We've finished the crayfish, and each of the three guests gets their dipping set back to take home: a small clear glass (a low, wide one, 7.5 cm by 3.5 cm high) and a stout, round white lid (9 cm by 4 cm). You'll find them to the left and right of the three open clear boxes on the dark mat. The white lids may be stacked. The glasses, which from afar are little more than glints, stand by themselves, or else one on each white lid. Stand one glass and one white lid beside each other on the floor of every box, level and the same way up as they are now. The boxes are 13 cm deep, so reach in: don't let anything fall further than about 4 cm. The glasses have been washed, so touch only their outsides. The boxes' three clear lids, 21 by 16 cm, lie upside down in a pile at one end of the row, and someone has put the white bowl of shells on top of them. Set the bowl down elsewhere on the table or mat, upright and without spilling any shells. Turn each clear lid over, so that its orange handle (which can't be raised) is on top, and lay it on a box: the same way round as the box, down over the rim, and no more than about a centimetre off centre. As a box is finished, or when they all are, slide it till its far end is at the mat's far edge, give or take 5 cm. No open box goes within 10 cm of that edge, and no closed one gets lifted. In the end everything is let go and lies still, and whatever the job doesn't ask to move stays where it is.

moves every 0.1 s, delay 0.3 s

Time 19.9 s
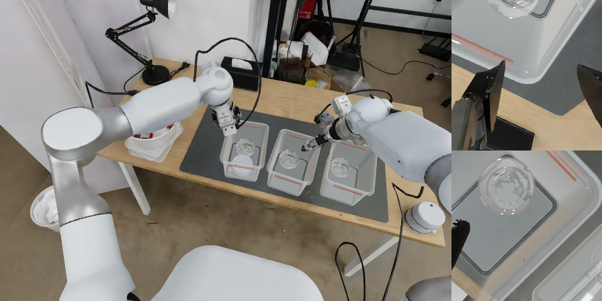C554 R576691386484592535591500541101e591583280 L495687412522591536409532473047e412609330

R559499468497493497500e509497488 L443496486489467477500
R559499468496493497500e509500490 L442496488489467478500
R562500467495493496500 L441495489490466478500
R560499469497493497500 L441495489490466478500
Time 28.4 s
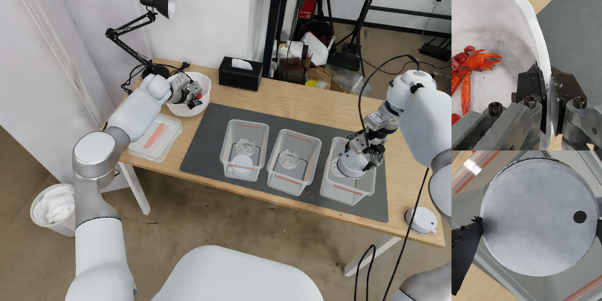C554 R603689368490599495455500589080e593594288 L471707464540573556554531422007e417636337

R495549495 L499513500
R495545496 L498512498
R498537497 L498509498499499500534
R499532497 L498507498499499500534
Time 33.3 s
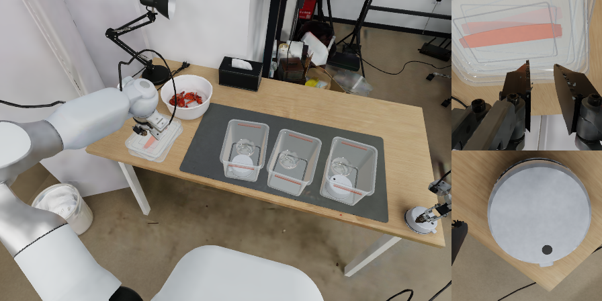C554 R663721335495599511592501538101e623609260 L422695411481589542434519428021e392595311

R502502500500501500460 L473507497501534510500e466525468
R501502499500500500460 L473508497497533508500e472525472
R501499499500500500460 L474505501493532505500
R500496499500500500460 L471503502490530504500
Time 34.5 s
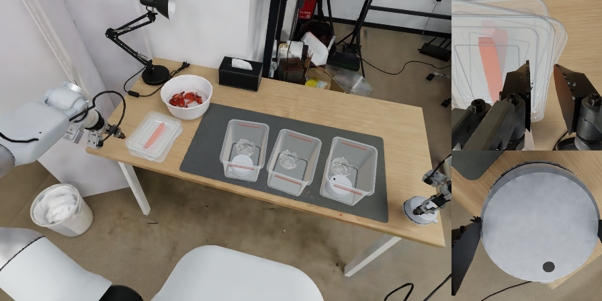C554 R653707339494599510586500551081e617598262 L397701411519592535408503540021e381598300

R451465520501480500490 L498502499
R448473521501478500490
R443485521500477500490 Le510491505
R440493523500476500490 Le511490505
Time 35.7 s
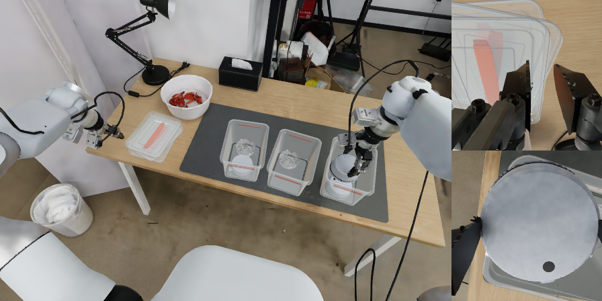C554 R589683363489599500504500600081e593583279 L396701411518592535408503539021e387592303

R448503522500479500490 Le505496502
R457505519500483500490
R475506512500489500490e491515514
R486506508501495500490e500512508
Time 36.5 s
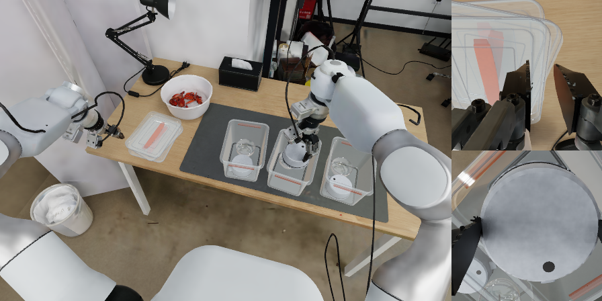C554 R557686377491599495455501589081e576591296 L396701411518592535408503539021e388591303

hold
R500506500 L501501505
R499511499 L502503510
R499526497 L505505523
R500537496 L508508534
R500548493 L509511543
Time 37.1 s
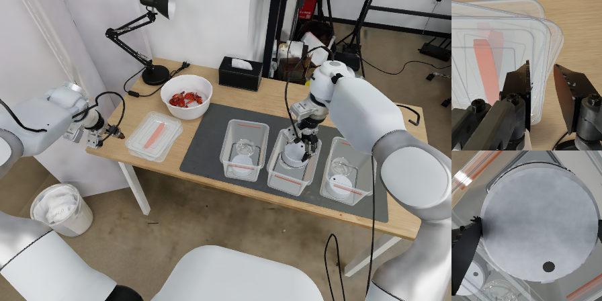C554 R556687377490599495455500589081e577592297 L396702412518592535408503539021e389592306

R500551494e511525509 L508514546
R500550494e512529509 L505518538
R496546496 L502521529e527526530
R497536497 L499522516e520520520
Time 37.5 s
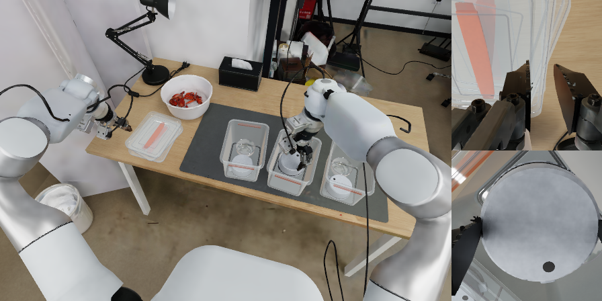C554 R556702376491600496455499589081e578597299 L401706425519592535408504540021e397598317

R499530498 L496522507
R501522498e507519504 L495517501
R501513499e508516502 L498511501
R498504501500500502514 L500504502
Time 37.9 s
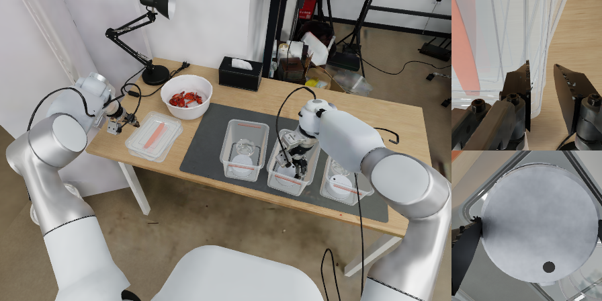C554 R555719375490599496455499589081e581606302 L403714435519592535408504540021e406607327

R499502500500500501509 L499502501
R500500500499500500507
R500497501 L500501501
R500486501e507500496 L500502501500500500480e506501503
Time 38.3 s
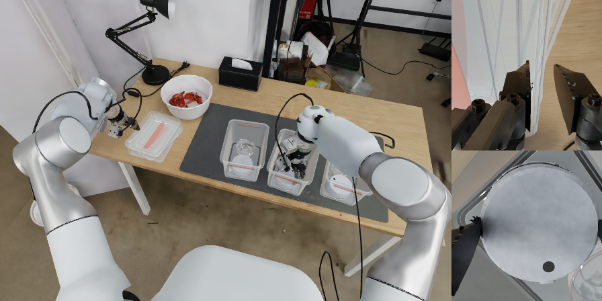C554 R555723375490599495455500589085e583610302 L402718435518592535408503540021e407609329

R500476500e509494493 L500502501500500500480e506501503
R498459501 L498501500500501501489
R498446501 L498501500
R500439503502501503500 L498495500
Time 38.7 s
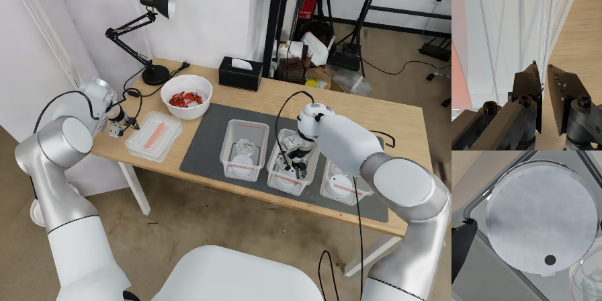C554 R556720375491599494455501589089e584610302 L403718436519592535408504540007e408609329

R501441503503503505500 L498490500
R503451501504508510500 L503479499500499498499
R501461499505511516500 L510471499500498496499
R505472497507515521460 L524468497500496492499
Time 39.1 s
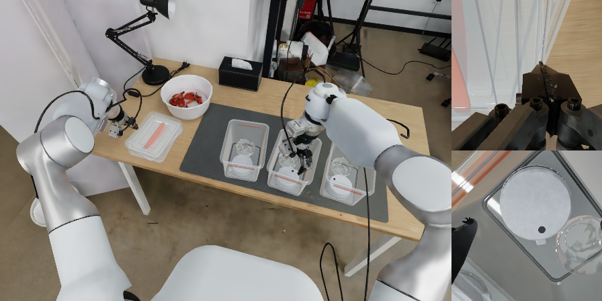C554 R556700375487599495456499590089e587602297 L402717436518592535408503540002e408609329

R504477496508517524460 L536469494500494487499
R504479494507517525462e545507456 L551474490500492482499
R503479494507516525481e541511456 L560479488500490480499
R505480494507517525492 L566484485500490478499
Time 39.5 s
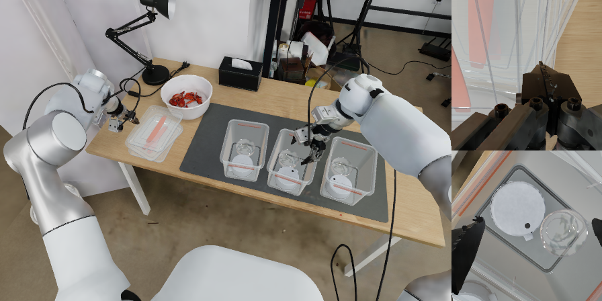C554 R556684375459591511481479596059e603600282 L410706434526590536407513534002e406602325

R504481494507517525500 L568485484500491477499e489487485
R502481493507516525500 L567487483499491478499e491490487
R502481493507516525500 L564488484499490479499
R503482493507517525500 L566487484500490478499
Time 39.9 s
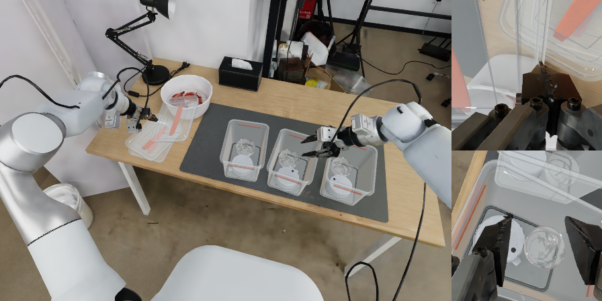C554 R557676374437571532511468594041e618605266 L432699430544580542410538521002e400597319

R502482493507516526500 L567487483500491478499
R501482492507516526500 L568486482499491478499
R502482493507516525500 L567487482499491478499
R499482494507515524500 L567488482500491478499e488521502
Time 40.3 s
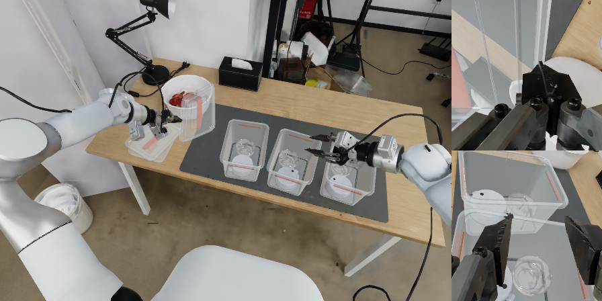C554 R559667374428540557547468582041e629615247 L458694425559563550424565507002e396596315

R498483497506515524500 L567489481499491478499e491525507
R493487502505511519500 L568489481499490477499
R489491507503508514500 L569488481500491477499
R488494510502504508500 L568491480499492478499
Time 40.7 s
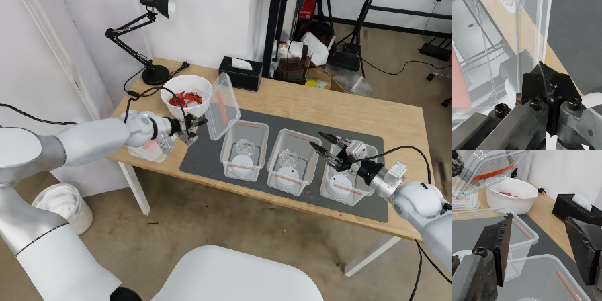C554 R561657374436506577575482564041e632624235 L483689421567543561448585497002e393601315

R488498509 L567491481499491478499e520535527
R495500506 L568490481499491478499e526543530
R500500503 L568491481499491478499
R502500501 L561490483499492480499
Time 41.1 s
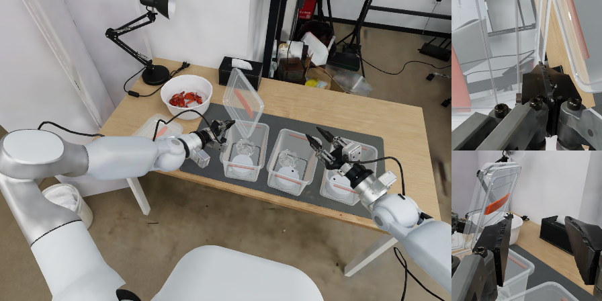C554 R557653377445492583583493555041e633627237 L509683416566521572480597491002e398611323

L553492485499493482499
L534494493500494488499
L522496495500497493499
L508496501501498496499
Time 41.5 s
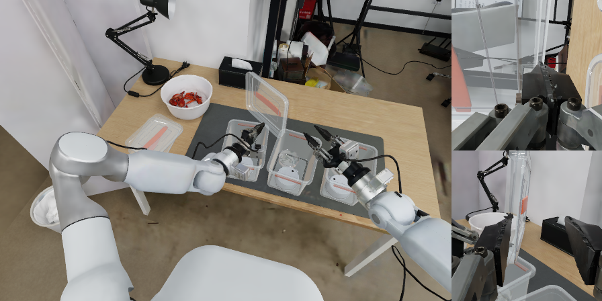C554 R556653378445492583583493555041e632627239 L534679409559503581511599489002e411627334

L503496501
L500497502
L500496502
L499497502
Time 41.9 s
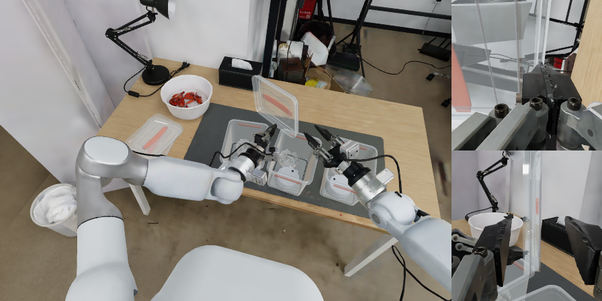C554 R556653378445492583583493555041e632627239 L542678407556497583520597489002e419635338

L500497501
L500497500
hold
hold
hold
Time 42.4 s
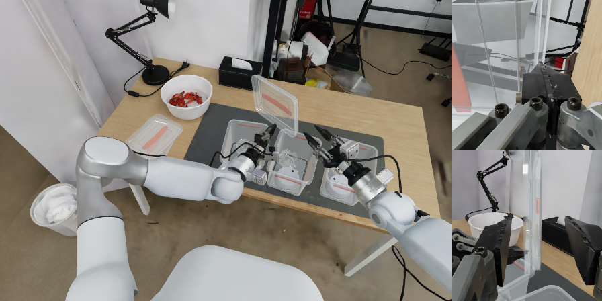C554 R556653378445492583583493555041e632627239 L542678407556497583521597490002e419635338

R498500504
R496500507499501501500
R491500514
R486501519498500502500 Le506488502
R485501523 Le507486502
R486501524499501501500 L502501499
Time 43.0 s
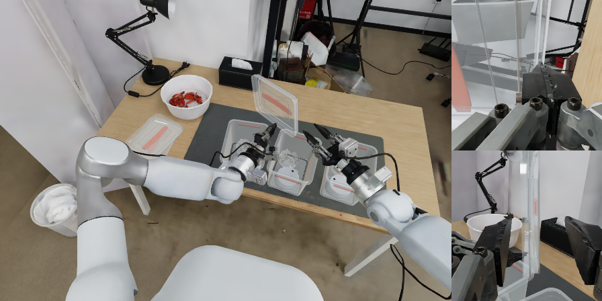C554 R555653380445492583584494554041e632626242 L542678407555497583521597490002e419635338

R489500520
R490500515
R495501509500500500460 Le508485501
R497501505500500500460 Le509483502
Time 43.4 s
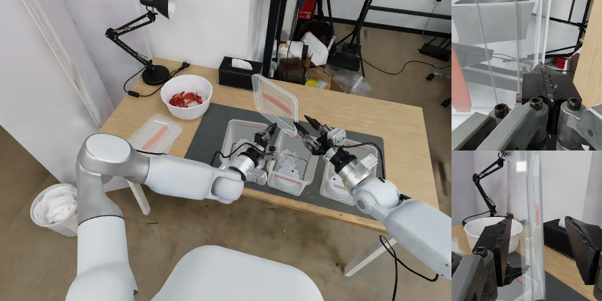C554 R549653389446492584584497554041e629625252 L542677407556496583521597490002e420632338

R500501502500500500472 L500498501
R500501501500500500491e501505499 L498500501
R500501500500500500491
R500501500499500500491
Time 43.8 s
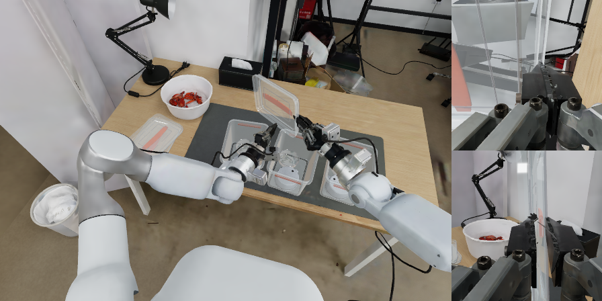C554 R547653392446492584584497554010e628625256 L543678407556497583521597490002e422629339

hold
hold
hold
L499500500
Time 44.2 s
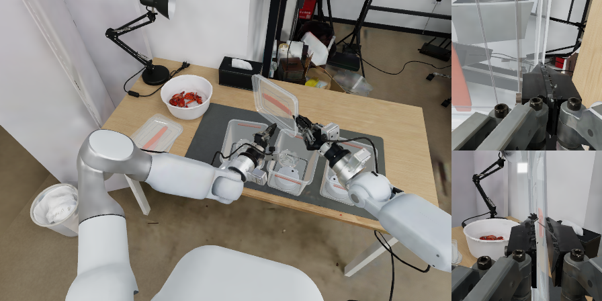C554 R547653392446492584584497554010e628626256 L542678407556497583521597490002e422629339

L492501495500500500518
L485503490500500500518e492490497
R505502497501502496491 L474506482499500500514e484490494
R508503493502503493491 L469509475
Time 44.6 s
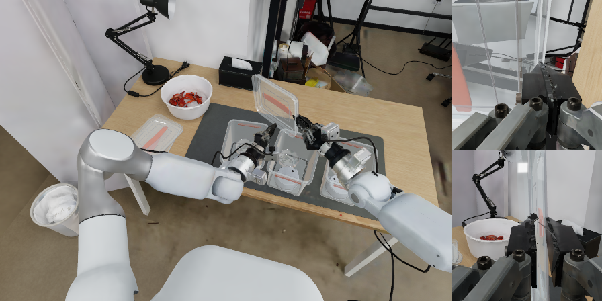C554 R547653392446492584584498554010e628626255 L542678407556496583521597490004e422628339

R515508484503506484491 L463507477499502504500
R521512477505508477491 L462502480500504507500
R528514469506510472491 L455497493501507512500
R531518465507512468491 L450499501501510517500
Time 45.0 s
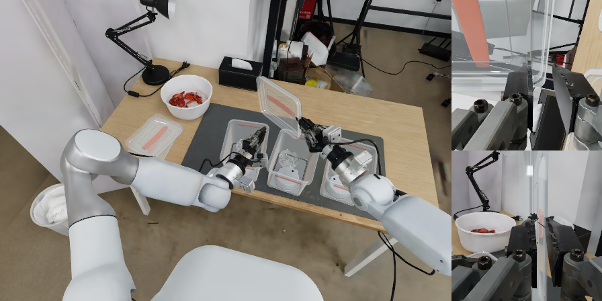C554 R551655391449496586586488550010e629625252 L531679400556497583520597490019e413624335

R532518463507513467491 L440501509503511521500
R530520463506512467491 L435507511503512523500
R530523464506512467491 L430511515503511524500
R531527465507512467491 L429511517503511524500e468486458
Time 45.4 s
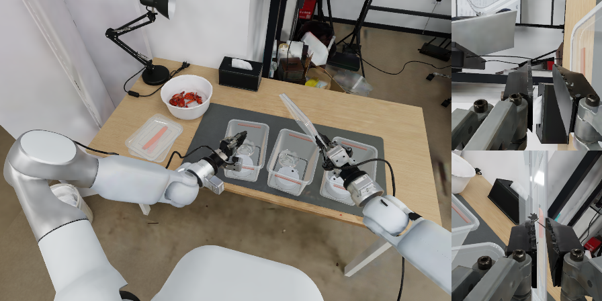C554 R565663379466507594578447533010e632624236 L513679397566507575499600491019e397612323

R530534465506512468491 L430512517504511524500e474493465
R531541465505513469491 L430511518504511523500
R526542468504511473491 L431512516503511523500
R522539472503509476491 L429512517504511524500
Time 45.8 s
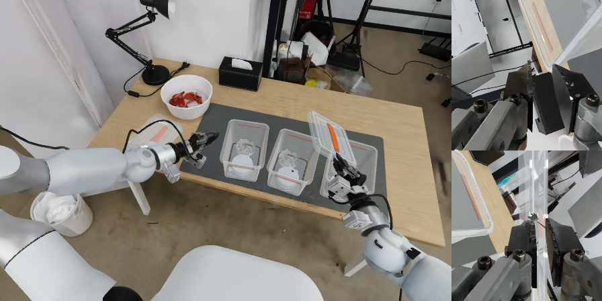C554 R581674366489508599545411512010e633628223 L487685400574529560464593499019e384601306

R515529482502506483491 L430513516504511524500e499496495
R509520489501503490491 L431513516503511524500e499500499
R503508496500501495491 L432512517503511523500
R501504499 L433512517504512523500
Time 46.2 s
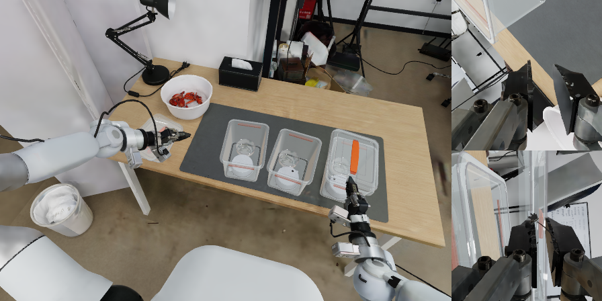C554 R594688354508501600509400501010e633631223 L460691404571552548436576513019e382597300

L431515515503512524500
L431516513502512524500
R498499500 L432515513503512524500
R498499500 L431515513503512524500e510504514
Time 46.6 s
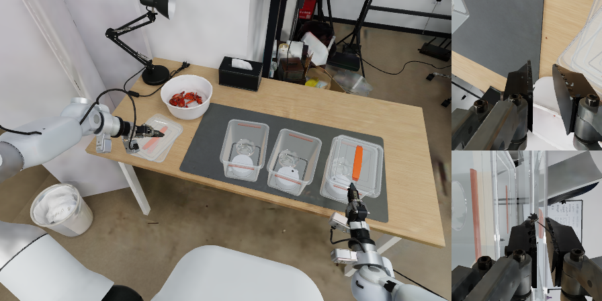C554 R596691352510501599503400501010e633631225 L433697409558572538419549531019e384596302

L438514511502511522500e506507512
L448510512503509518500
L466507508502506512500
L477506504501504508500
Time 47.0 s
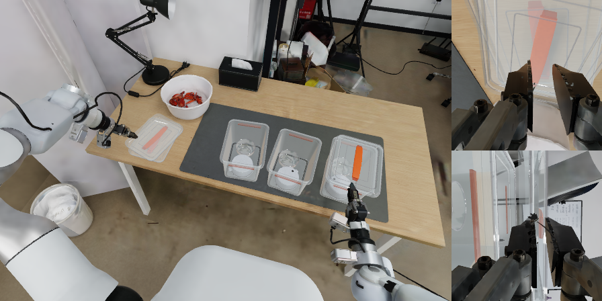C554 R596691352510501600502400500010e633631225 L406703413537587531415519549019e390595308

L489504502500502504500e497505500
Re500497504 L495501501e495505498
Re500497504 L500500501
hold
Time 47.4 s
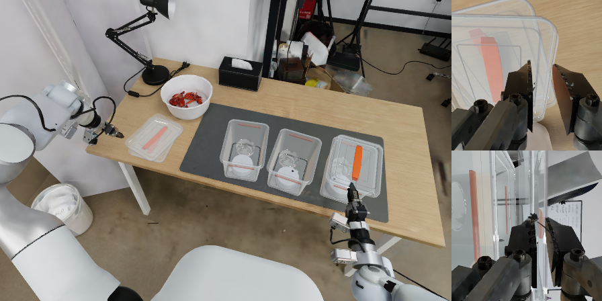C554 R595691352510501600502400500010e633631225 L393706415525592531418504556019e391597311

hold
hold
R500501501 L501503505
R500502501 L504504510
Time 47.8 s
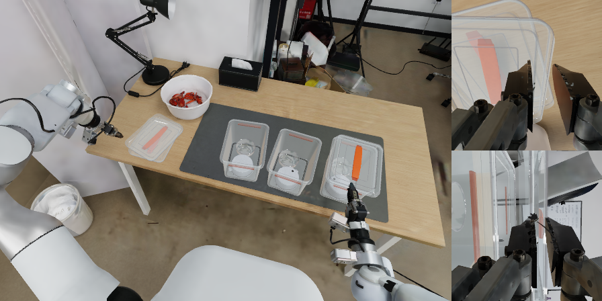C554 R595691352510501600502400500010e633630226 L393705416525592531418504556019e391598312

R499504501 L510506522
R499507501 L514508532
R499508501 L516513540
R500509501 L516516544
R501509501 L512520537501501501500
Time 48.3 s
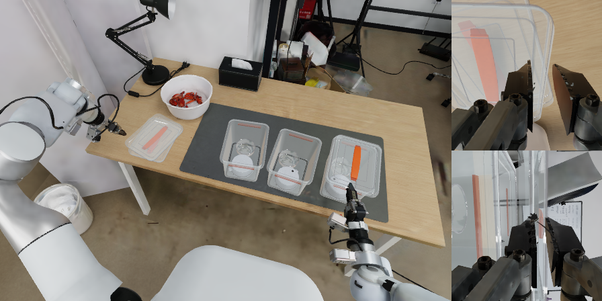C554 R595692353509501600503400500010e633631227 L396708422525592531418504556019e395602317

R501509501 L507522529
R501508501e499500513 L502523516
R501506501e499499512 L501522508
R501504500500500500523 L500515503
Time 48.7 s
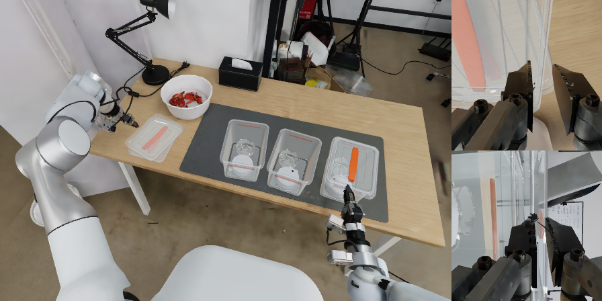C554 R594695353509501600503400500010e633631231 L403714437526592530418504557019e406614330

R502501500501500500523 L500511501
R501502499500501499518 L501504502
R501503498499501499505 L501502501
R497502491 L501502500
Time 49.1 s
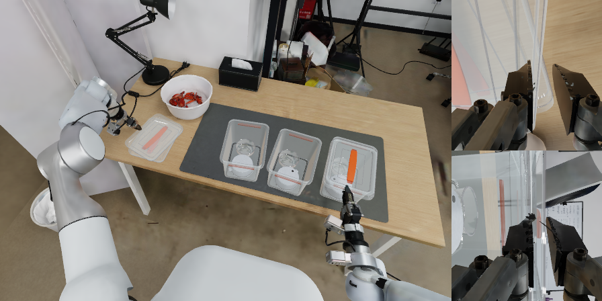C554 R594697353509500600503400500020e633631234 L403722439525592531418503557019e409623333

R494501485 L502503500
R494503481499503506500 L502503501500500500481
R493504479498506512500 L502504500500500500481
R494504483497510521500 L501503500500500500490
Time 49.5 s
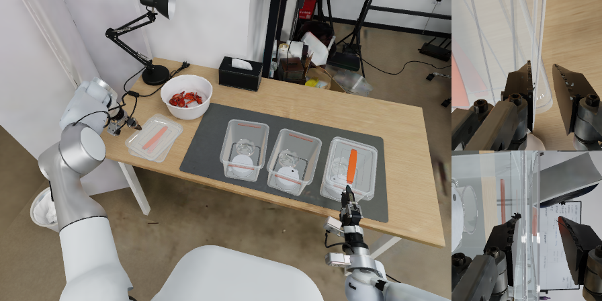C554 R593697351510500600502400499031e633632233 L403722440525592531418503557019e409623333

R496504489496513529500 L500501500
R495503493496515533500e500504510 L500495499
R495502495496516534500e499501513 L500489499
R494501498496516534500 L501476500
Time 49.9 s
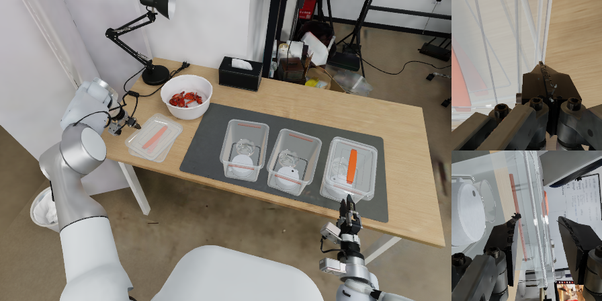C554 R592699343522507597525403501031e634634231 L403723440525591531418503557002e409623333

R496500499496516534500 L500466501
R498498502497516534540 L501463502
R500497505497517534540 L500464501
R502497508497517534537 L501474500
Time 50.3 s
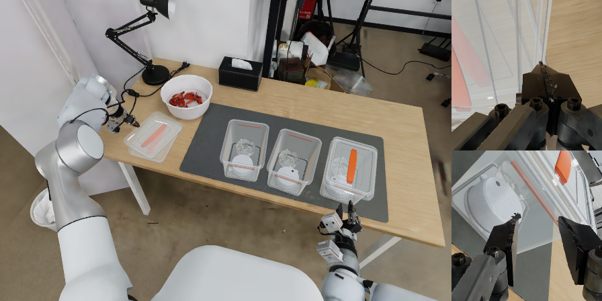C554 R590701341537530588569427496031e633635234 L403717440525592531418503557002e409620333

R504496510498517533518 L502482501
R507496510498516529508 L502492500
R507496509498514526500 L501497501e506498502
R507496507499510517500 Le506499503
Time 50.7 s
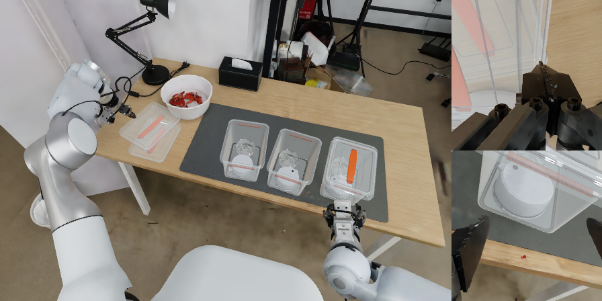C554 R589702342535555575593470479075e633634233 L403705440525592531418503557002e409614331

R507496506500507510500
R502500503500503505500
R503499502
hold
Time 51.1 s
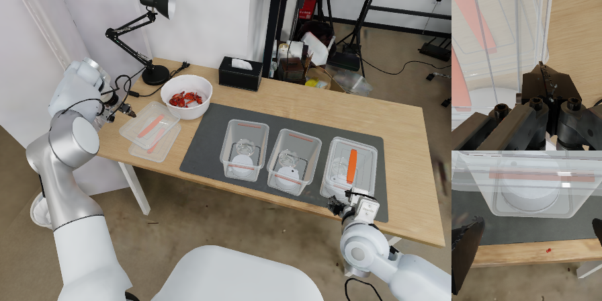C554 R590701345528568568593499463080e634632229 L403704440525592531418503557002e410613331

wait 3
R502500503 L507498497500499498499
R503500505 L513496495500497495499
R504500510 L529492488500493487499
R505500515 L541490482501490481499
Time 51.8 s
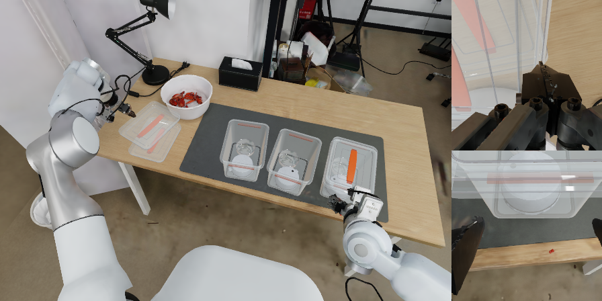C554 R591701345527568568592502461080e634632229 L403704440525591531418503557002e409612331

R507499517 L555488475501488475499
R508499518 L565486471501487472498
R508499519 L568485469501487471498
R508499521 L570484469500488471499e464499465
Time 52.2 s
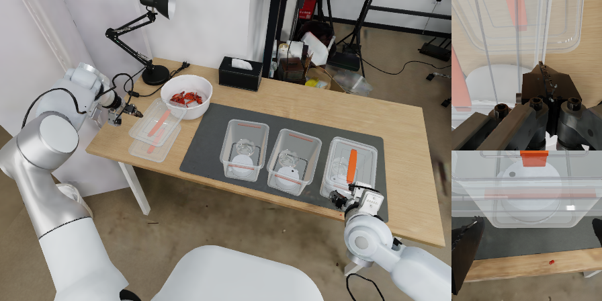C554 R593701350527569568592502461080e633632232 L415700436539584538413519546002e401605323

R510499527500499500500 L569484468497489472498e471506472
R512499533500498500500 L567485468495490473498
R515499538500498500500 L566484469493490472498
R516499541500498500500 L566484469491491472498
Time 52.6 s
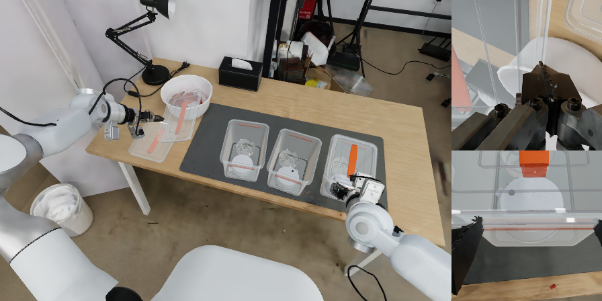C554 R596701358526569567593502462080e633631237 L440694426560563550420554528002e385603309

R517498542500498500500 L565484469491491472499
R517499542500498499500 L565486469490491472498e488524496
R517499540501498499500 L565488467488491473498e493523501
R516500538 L565486468486490473499
